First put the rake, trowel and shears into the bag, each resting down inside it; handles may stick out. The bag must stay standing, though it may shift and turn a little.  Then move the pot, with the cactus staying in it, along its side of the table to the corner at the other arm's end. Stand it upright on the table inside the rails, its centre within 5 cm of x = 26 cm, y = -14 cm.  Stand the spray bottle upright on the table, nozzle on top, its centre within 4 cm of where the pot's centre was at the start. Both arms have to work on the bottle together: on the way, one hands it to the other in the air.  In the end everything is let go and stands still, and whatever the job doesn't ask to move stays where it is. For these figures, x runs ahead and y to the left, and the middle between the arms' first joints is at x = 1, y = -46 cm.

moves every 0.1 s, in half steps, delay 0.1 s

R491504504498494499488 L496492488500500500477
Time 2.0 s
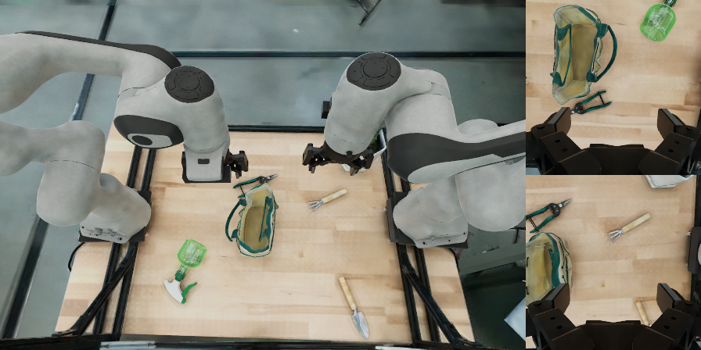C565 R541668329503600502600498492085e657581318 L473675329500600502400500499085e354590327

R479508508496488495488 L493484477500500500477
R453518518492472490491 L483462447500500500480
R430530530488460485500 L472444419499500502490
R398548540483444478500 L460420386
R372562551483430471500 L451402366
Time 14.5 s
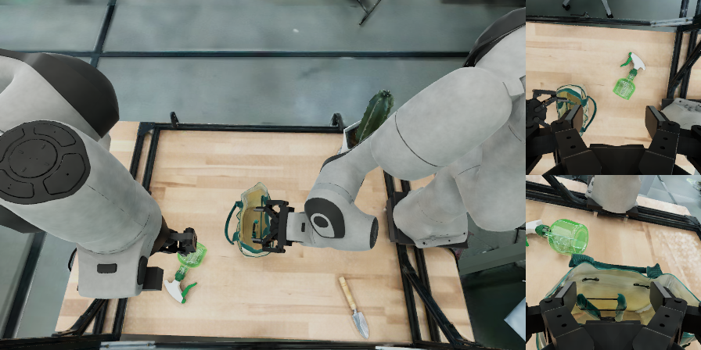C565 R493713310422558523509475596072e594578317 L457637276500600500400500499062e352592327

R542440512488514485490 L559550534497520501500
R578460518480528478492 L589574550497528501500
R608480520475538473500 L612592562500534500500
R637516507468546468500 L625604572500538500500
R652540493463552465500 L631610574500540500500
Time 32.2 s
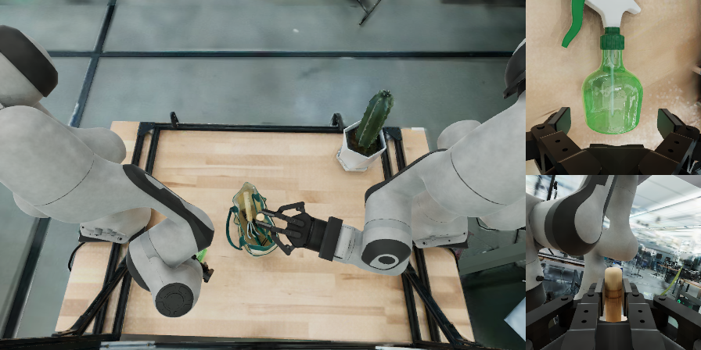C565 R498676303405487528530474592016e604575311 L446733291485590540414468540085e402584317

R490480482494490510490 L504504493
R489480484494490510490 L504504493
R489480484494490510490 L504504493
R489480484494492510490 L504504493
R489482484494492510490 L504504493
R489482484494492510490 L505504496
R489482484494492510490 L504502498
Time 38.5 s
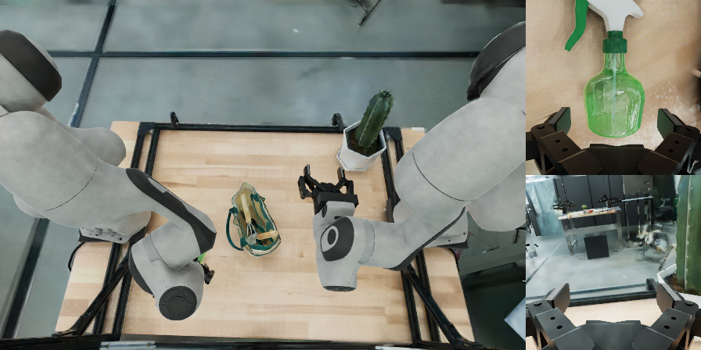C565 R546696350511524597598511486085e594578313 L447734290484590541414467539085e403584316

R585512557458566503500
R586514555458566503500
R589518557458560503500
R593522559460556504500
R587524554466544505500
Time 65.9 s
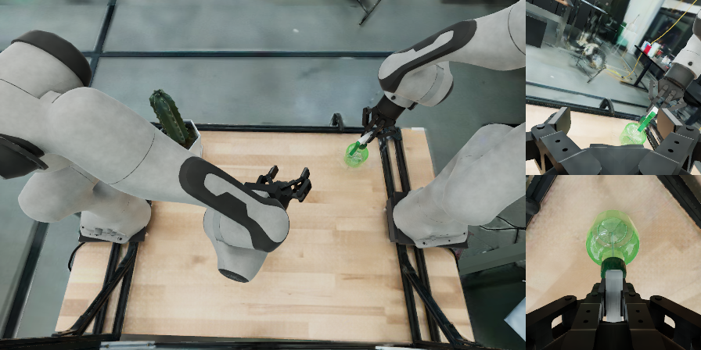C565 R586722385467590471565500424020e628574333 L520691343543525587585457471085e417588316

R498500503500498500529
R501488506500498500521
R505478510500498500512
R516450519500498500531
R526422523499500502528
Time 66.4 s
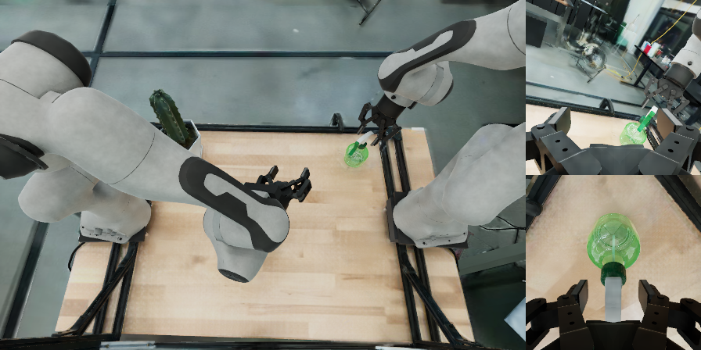C565 R587722387468591472567500425053e629574331 L520691343543525587585457471085e417588316

R529398525498502503532
R528384527498502503523
R522396518498502503514
R516416508499502502505
R511446497
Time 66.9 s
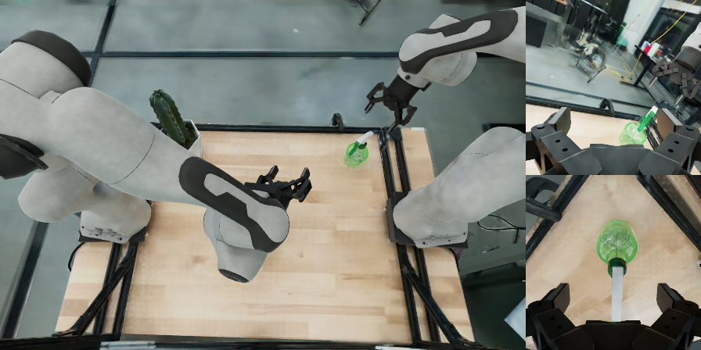C565 R592706393466590472566502425085e638574322 L520691343543525587585457471085e417588316

R506470490
R506484487496500495500
R506490487494500494500
R507490485494500494500
R508490486494500494500
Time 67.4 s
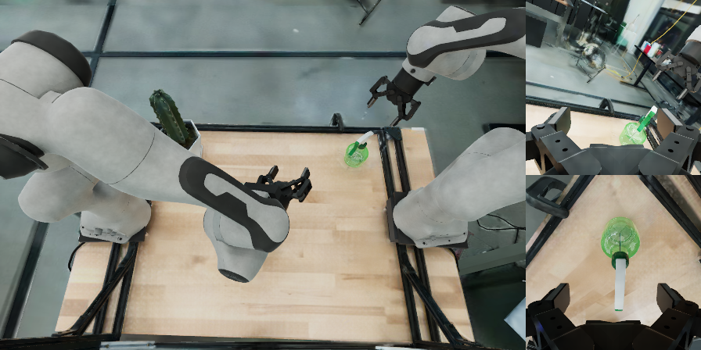C565 R592704393465590473566503425085e641575319 L520691343543525587585457471085e417588316

R507490488494500494500
R507490488496500495500
R509490489496500495500
R509490489496500495500
R509490489496500495500
R509490489496500495500
R509490489496500495500
R505490491
R502490497
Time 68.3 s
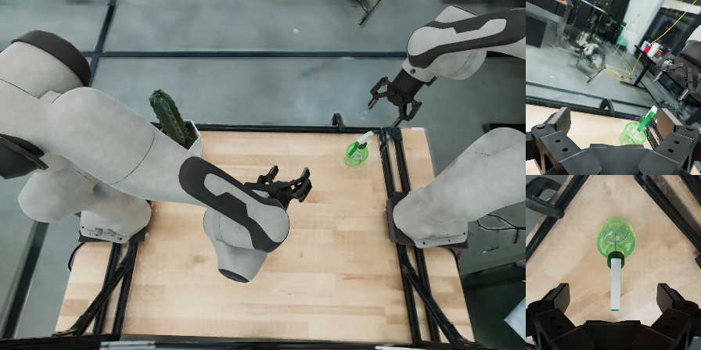C565 R593703392467590471566500425085e641575318 L520691343543525587585457471085e417588316

R499494497
R501496498
hold
hold
hold
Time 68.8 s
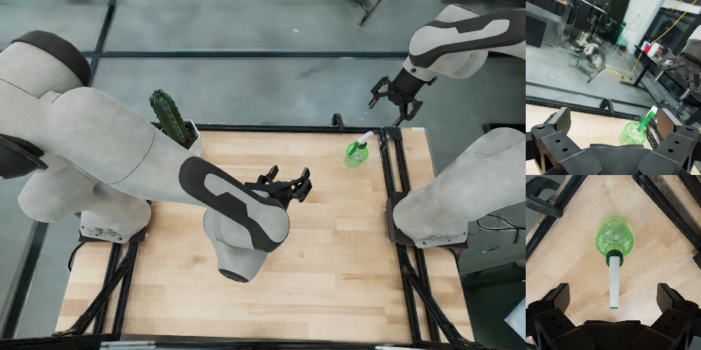C565 R593703392467590471566500425085e642575317 L520691343543525587585457471085e417588316

hold
hold
hold
hold
hold
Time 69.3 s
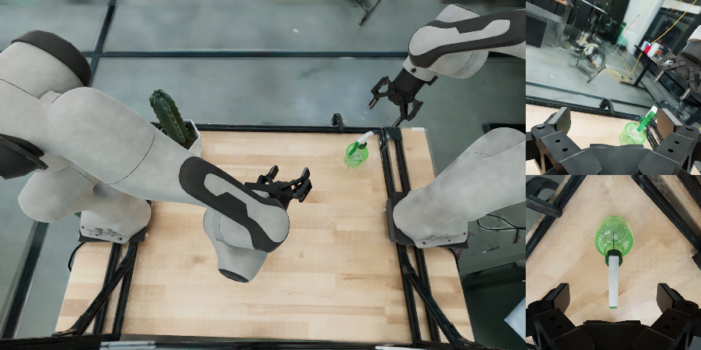C565 R593703392467590471566500425085e642575317 L520691343543525587585457471085e417588316

hold
hold
hold
hold
hold
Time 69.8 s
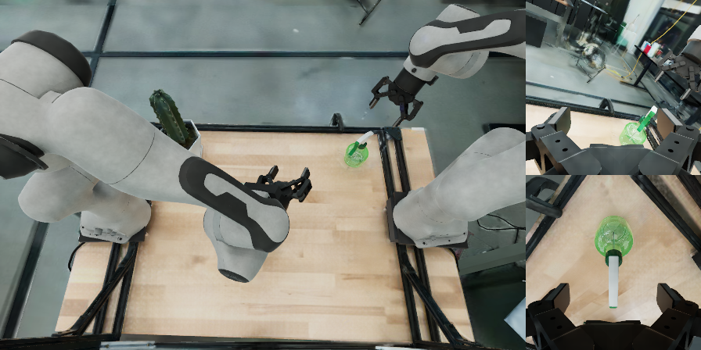C565 R593703392467590471566500425085e642576317 L520691343543525587585457471085e417588316

done
